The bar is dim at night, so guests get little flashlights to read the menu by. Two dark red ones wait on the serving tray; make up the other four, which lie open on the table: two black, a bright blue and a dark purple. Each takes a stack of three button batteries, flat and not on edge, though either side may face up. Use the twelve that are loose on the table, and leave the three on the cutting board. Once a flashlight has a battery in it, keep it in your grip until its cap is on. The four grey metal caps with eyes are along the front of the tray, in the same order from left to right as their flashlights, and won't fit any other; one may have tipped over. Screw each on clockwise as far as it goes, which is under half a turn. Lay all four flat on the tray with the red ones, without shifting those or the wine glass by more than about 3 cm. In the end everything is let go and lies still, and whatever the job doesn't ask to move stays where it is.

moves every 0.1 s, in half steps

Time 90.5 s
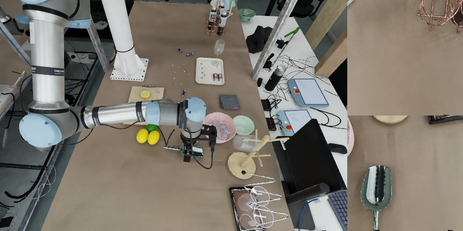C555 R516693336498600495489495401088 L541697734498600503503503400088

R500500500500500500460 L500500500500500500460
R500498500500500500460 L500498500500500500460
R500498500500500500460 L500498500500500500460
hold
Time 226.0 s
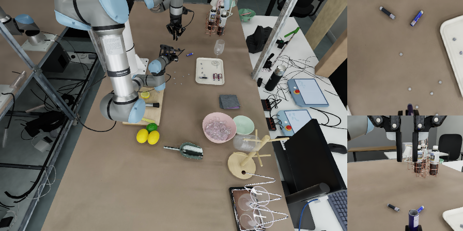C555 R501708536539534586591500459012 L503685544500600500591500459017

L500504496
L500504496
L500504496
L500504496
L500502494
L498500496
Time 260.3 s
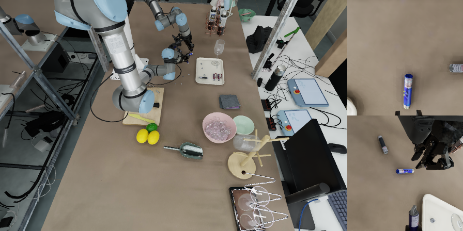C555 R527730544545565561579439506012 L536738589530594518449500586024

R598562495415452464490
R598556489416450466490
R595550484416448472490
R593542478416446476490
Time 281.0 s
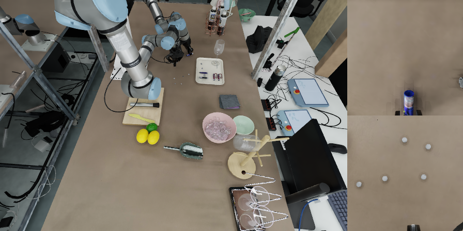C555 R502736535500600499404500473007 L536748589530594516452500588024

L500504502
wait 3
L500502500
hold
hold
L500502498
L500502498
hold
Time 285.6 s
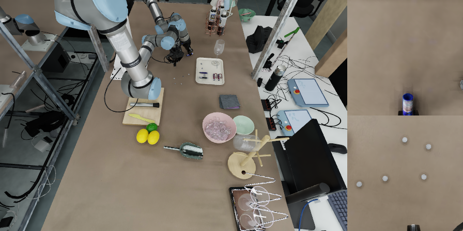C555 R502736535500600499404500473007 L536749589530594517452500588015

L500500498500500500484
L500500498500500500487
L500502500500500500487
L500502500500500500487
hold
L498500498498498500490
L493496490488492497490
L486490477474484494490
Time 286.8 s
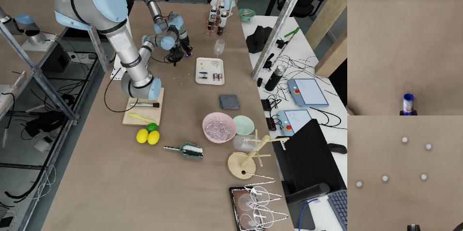C555 R502736535500600499404500473007 L533746583533594499440522577013

L440420440412452500490
L436410444412452506490
L437408452418458509490
L443414464431464511490
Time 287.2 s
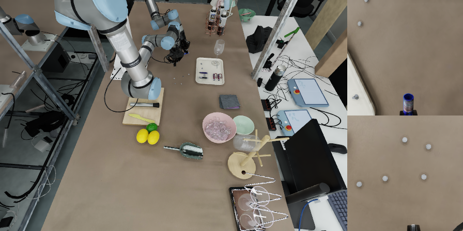C555 R502736535500600499404500473007 L527737577536590475429543555013

L454432475447474510490
L469452484464482508490
L479472491478490505490
L488484495490496503490
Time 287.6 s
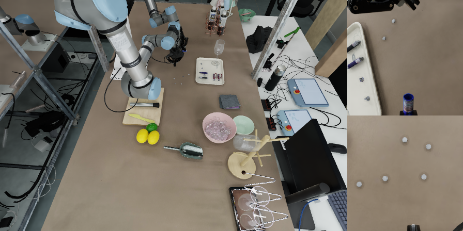C555 R502736535500600499404500473007 L522730574536585461422550537013

L492492499
L494496498
L496498500
hold
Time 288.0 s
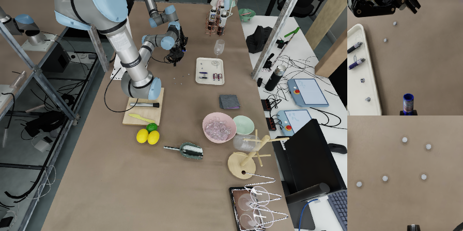C555 R502736535500600499404500473007 L521729574536584460421550536013

hold
L498500496496498500490
L497500486490494503490
L492500472478490505490
L487502459467484510490
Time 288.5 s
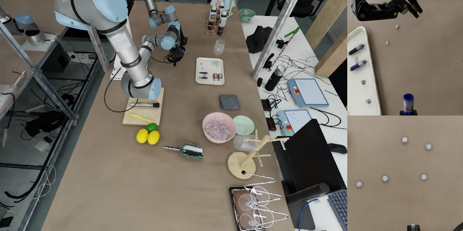C555 R502736535500600499404500473007 L520729572535583457420551532013

L480500445453478517490
L474496434441474522490
L465492430432470529490
L457486431424468535490
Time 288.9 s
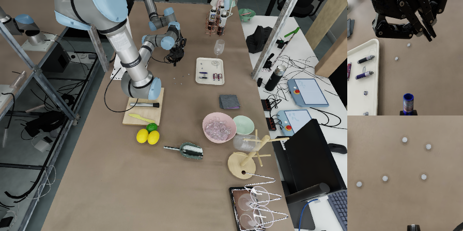C555 R502736535500600499404500473007 L517728565534574442414549512013

L450480435421470541490
L446474443417470548490
L443468456419474549490
L442466468423478551490
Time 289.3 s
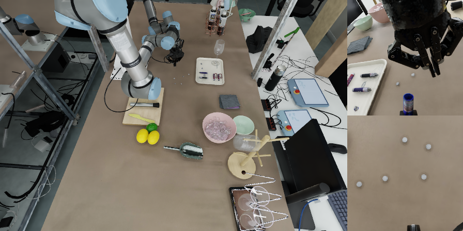C555 R502736535500600499404500473007 L511725558530557424406532487013

L445466480429482549490
L451468489437486546490
L460472497449490540490
L470478500462492531490
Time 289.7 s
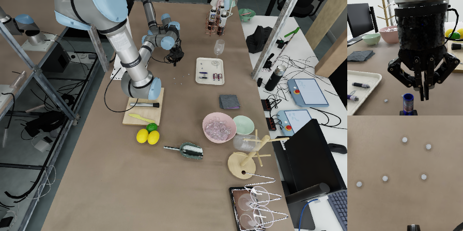C555 R502736535500600499404500473007 L505722556526542413404510476013

L482486501475496520490
L490492501487498511490
L496498500492498505490
hold
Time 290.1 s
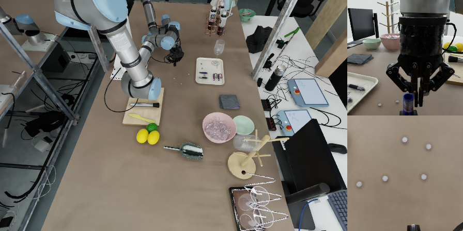C555 R502736535500600499404500473008 L502720557525535410404500474013

hold
hold
hold
hold
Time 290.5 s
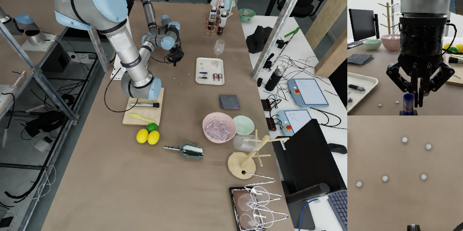C555 R502736535500600499404500473008 L502720556525534409404500473013

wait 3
R501470516
R503404546
R503338572
R503320576
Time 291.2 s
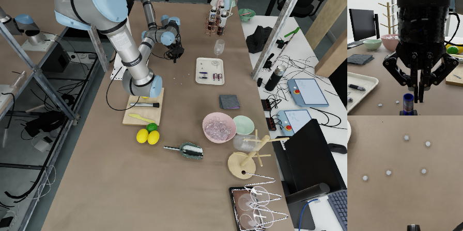C555 R502727539500600499404499473008 L503720556525534409404500473013

R502354558
R500400536
R499444518
R501470510
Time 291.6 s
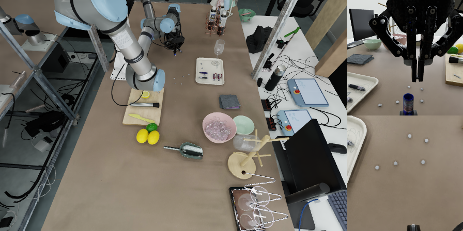C555 R502714544500600499404499473008 L502720556525534409404500473013

R500486504
R502492502
R502496502
hold
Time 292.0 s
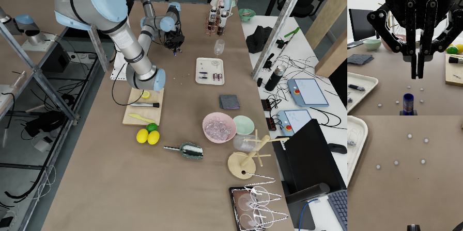C555 R502712545500600499404500473008 L502720556525534409404500473013

hold
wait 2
R502478526
R501428574
R500402596
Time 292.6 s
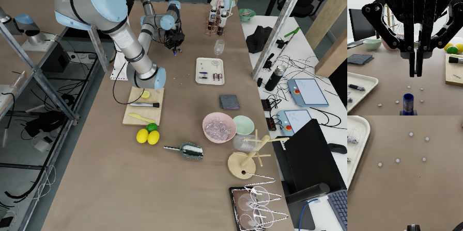C555 R502710547500600500404500473008 L502720556525534409404500473013

R500412586
R498436560
R496464534
R497484516
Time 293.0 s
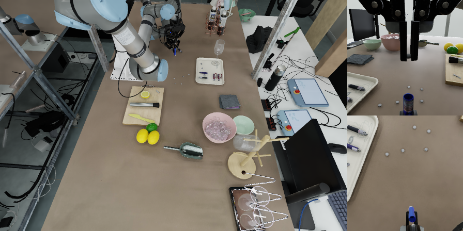C555 R503699557500600500404500473008 L502720556525534409404500473013

R497494508
R498498504
hold
hold
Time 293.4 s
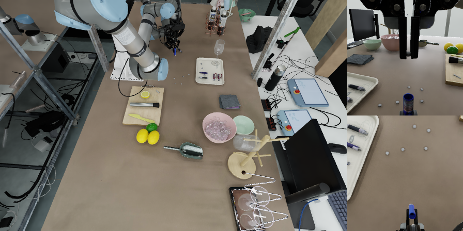C555 R502699558500600499404500473008 L502720556525534409404500473013

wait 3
R500524500
R498564502
R498584502
R498576500
R498554500
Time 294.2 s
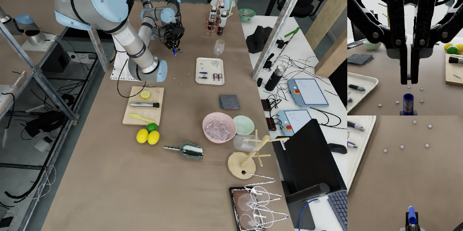C555 R502706558500600499404500473008 L502720556525534409404500473013

R500532500
R500516498
R500508498
R500506498
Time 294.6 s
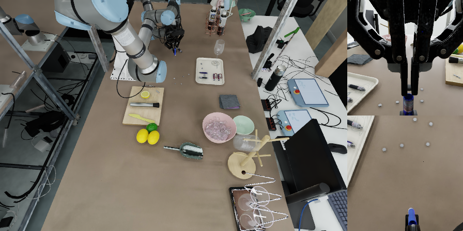C555 R502709558500600499404500473008 L502720556525534409404500473013

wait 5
R500502500
hold
hold
R500504500
hold
R500504500
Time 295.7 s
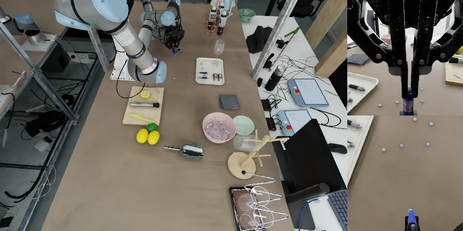C555 R502710558500600499404500473008 L502720556525534409404500473013

hold
R500504500
hold
R500504500
hold
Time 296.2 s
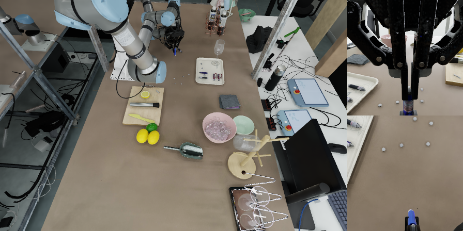C555 R502711558500600499404500473008 L502720556525534409404500473013

R500504500
hold
R500504500
hold
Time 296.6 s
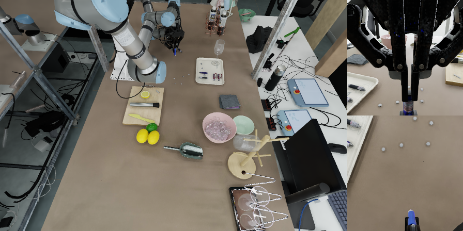C555 R502711558500600499404500473008 L502720556525534409404500473013

R500504500
hold
R500504500
hold
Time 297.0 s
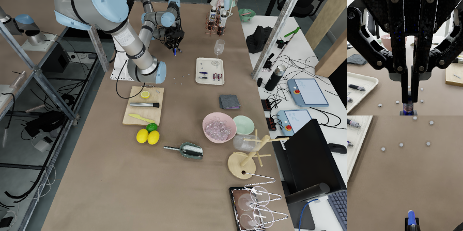C555 R502712558500600499404500473008 L502720556525534409404500473013

R500504500
hold
R500504500
R500500500
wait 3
R500498500
R500494502
R498492504
R498492504
R500494504
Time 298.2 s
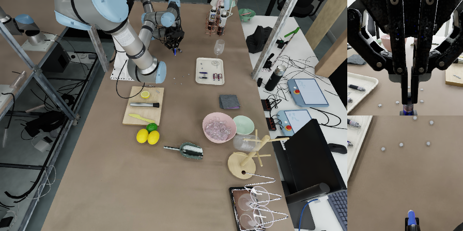C555 R502712558500600499404499473008 L502720556525534409404500473013

R500494502
R500496502
R500496502
R500496502
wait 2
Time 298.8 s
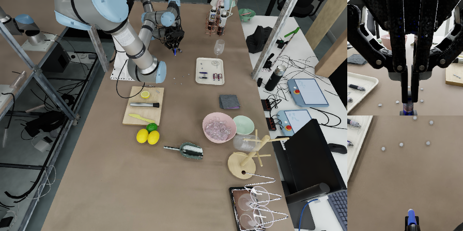C555 R502711558500600499404500473008 L502720556525534409404500473013

hold
hold
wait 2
R500502500500500500514
R500502500500500500511
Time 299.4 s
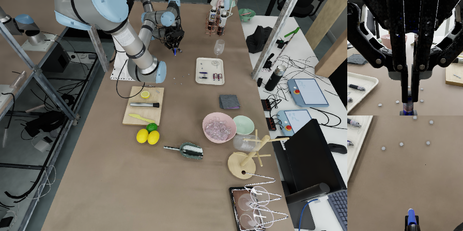C555 R502711558500600499404500473008 L502720556525534409404500473013

R500502500500500500511
R500502500500500500511
R500492500
R500480500
